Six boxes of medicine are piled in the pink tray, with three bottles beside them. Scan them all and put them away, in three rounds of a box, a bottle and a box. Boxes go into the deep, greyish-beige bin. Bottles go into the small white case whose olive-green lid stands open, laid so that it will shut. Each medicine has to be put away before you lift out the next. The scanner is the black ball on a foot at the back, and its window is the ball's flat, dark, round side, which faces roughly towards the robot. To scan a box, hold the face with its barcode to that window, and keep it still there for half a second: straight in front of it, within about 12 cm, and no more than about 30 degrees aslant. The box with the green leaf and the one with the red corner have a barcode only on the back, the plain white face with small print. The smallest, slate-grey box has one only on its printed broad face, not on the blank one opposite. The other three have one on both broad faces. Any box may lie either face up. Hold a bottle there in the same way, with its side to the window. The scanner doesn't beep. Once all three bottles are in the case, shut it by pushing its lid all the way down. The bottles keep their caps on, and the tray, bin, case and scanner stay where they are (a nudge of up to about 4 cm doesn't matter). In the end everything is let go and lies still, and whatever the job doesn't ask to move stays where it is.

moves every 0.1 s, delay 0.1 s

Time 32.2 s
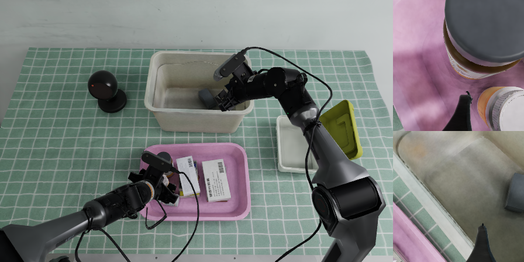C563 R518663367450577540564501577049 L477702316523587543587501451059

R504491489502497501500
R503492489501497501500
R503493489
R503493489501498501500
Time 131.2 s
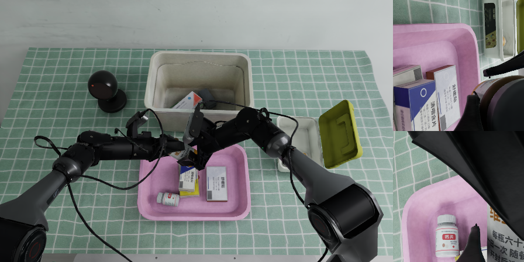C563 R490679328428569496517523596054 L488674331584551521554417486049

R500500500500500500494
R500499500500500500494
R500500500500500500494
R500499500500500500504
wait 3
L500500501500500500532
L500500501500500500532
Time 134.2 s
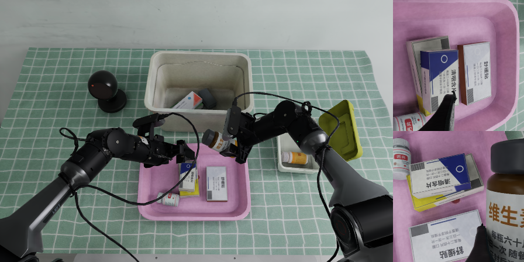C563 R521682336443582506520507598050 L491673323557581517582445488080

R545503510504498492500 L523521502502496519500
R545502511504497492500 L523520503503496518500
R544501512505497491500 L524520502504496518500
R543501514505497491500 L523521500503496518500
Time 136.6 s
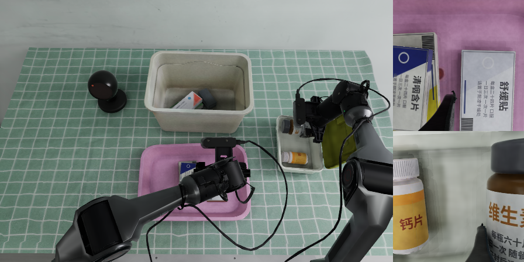C563 R585701360483598510508491599050 L517691320501594534600500498080

R504515498
R504511498
R504510499
R503510499
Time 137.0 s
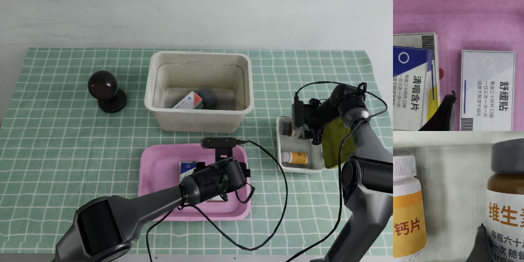C563 R585705360483598510508491599050 L517691320501594534600500498080

R503512499
R503512498
R503509498
R502506498
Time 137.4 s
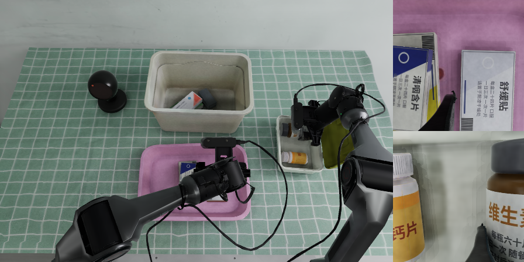C563 R586707360484598510507491599050 L517691320500594534600500498080

R503504498
R503504498
R502504498
R503504498
R502503499
R502502499
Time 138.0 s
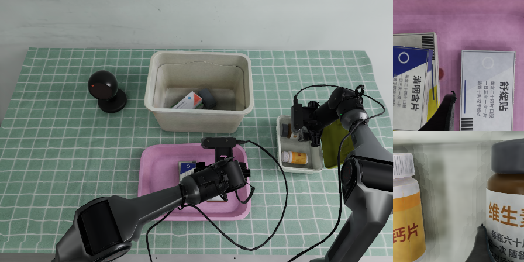C563 R586708359483598510508491599050 L517691320500594534600500498080

R502501499
hold
hold
hold
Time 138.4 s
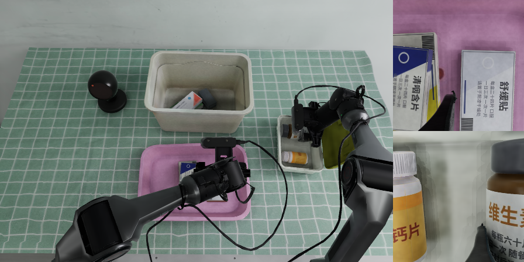C563 R586708359483598510508491599050 L517691320500594534600500498080

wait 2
R500500500499500500514 L500505497
R500500500499500500508 L499510495502500500500
R500494500 L499516492504500500500
R501488501 L501519491506500499500
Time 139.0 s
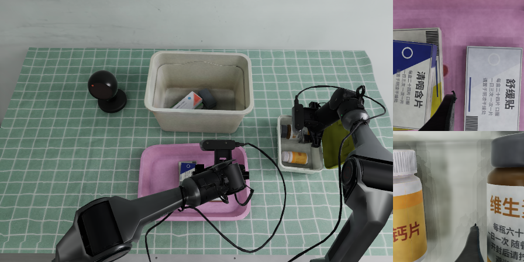C563 R586708359483598510508491599058 L516694319498594534600503499080

R502479499501500499500 L503519492506501497500
R502472497 L504518494506501496500
R501463496502501499500 L504518498504501496500
R499457496504503498500 L505517502503501496500
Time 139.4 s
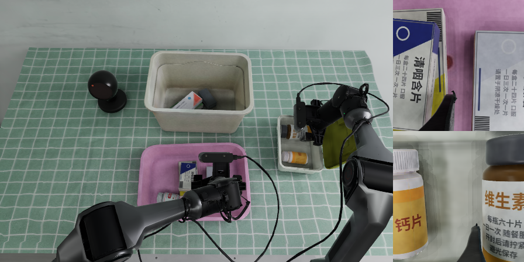C563 R587704359483598511508491599058 L515701316497592539600504499080

R492457494506507497500 L505516505502501497500
R486459494508510496500 L504517505
R479463492509512496500 L502515505
R475468491510513495500 L501512505
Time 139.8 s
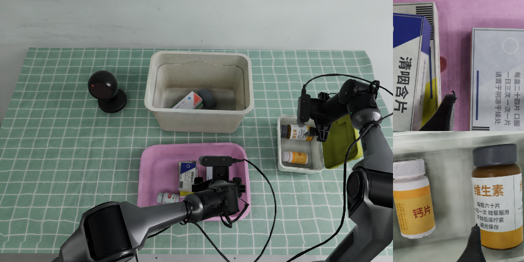C563 R585691357487598518516485597058 L516706316499591541600502498080

R482478495508509496500 L501508504
R483480496508509497500 L501506504
R484482496508508497500 L501506504
R485481496508509497500 L501507504
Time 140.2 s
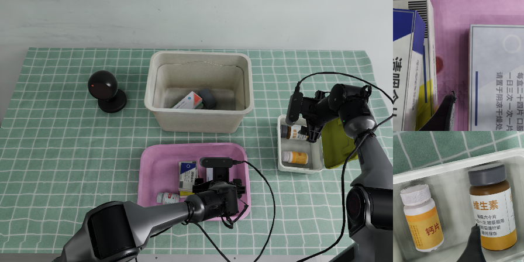C563 R579684355494596526526476594058 L516709316500591541600502497080

R487484497507507498500 L500506504
R489486498506506499500 L500504504
R491488498506504499500 L500502503
R491488498506504498500 L500502503
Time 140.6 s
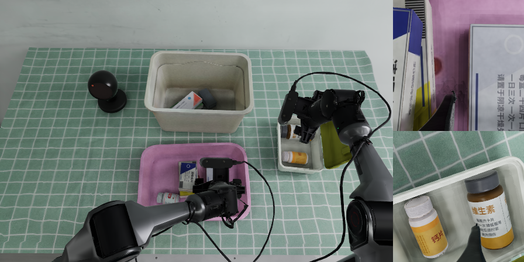C563 R576681354499595532533470590058 L516710317500591541600502497080

R491488498505503498500 L500502503
R491489498505504499500 L500501503
R492489498505504499500 L500501502
R493490499505503499500
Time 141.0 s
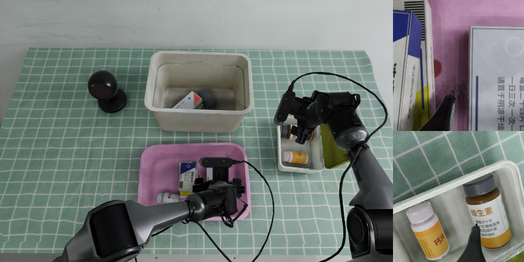C563 R574678354502593536536466587058 L516710317500591541600501497080

R494491500504501499500
R496493500
R497494500
R497495500
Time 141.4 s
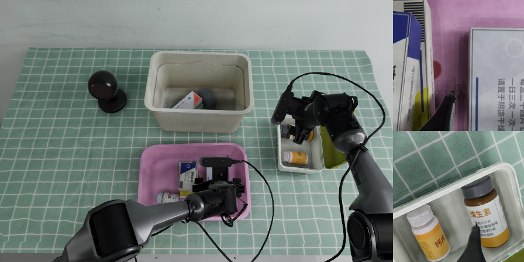C563 R573677353503593537537464585058 L516710317501591541600501497080

R497495500
R497495500
R498495500
R499497500
hold
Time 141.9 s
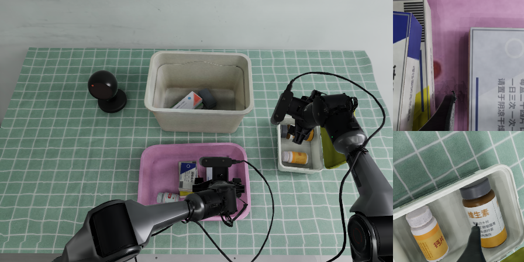C563 R572676353503592539537463585058 L516710317501591541600501497080

hold
hold
L500500500500500500471
L500500500500500500471
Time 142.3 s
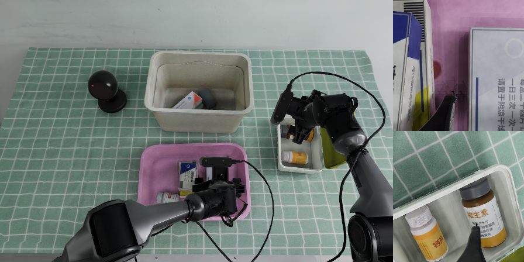C563 R572676353504592539537462585058 L516710317501591541600501497074

L500500500500500500484
L500500500500500500494
L500500500500500500495
L500500500500500500495
L500500500500500500506
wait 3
L500491500
L500481500
L497469502501500498500
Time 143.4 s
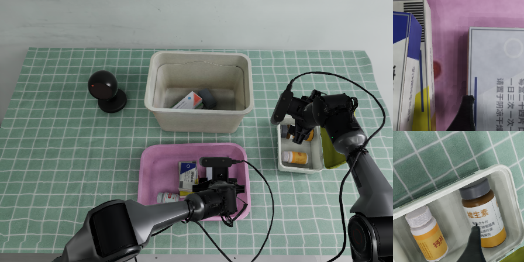C563 R572676353504592539537462585058 L516710317500591541600501497056

L495458505502499495500
L490454509502498491500
L484455511502498489500
L476464512502498487500
